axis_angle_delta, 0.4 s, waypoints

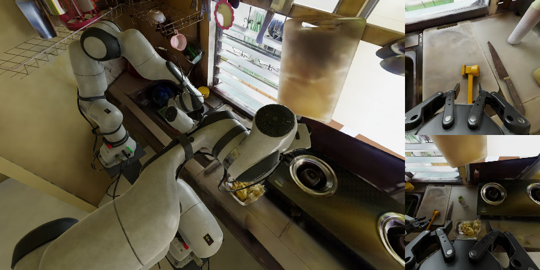R 349 -384 543, 48 0 -88, 0 -100 0, 89. L 375 -16 223, 47 -16 -87, -32 -95 0, 52. Camera -60 -446 1089, 42 43 -80, 72 -70 0

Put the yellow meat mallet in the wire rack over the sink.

left position: 0.8 -0.3 -6.9; rotation: -0.34 0.09 -0.94 0.7; gripper: 5.2
